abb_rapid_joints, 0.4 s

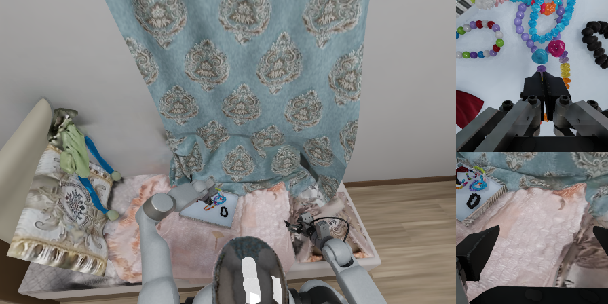R joints -105 43 56 128 47 -34 -8, 413 -315 275, 77 25 -58, 30 -95 -2, 98. L joints -23 -76 105 -53 -92 28 15, 637 104 61, 22 -19 -96, -78 -62 -6, 5. Camera -69 42 1345, 66 -4 -75, -7 -100 0
T_ROB_R: MoveAbsJ [-104.8,43.3,56.1,127.7,46.8,-34.1,-8.1], vmax, fine, tool0;
T_ROB_R: g_MoveTo 98.4;
T_ROB_L: MoveAbsJ [-22.8,-76.3,105.3,-53.0,-91.6,28.2,15.2], vmax, fine, tool0;
T_ROB_L: g_MoveTo 5.0;

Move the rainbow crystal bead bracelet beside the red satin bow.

T_ROB_L: MoveAbsJ [-25.8,-73.7,112.9,-52.5,-77.9,15.9,31.1], vmax, fine, tool0;
T_ROB_L: g_MoveTo 0.4;
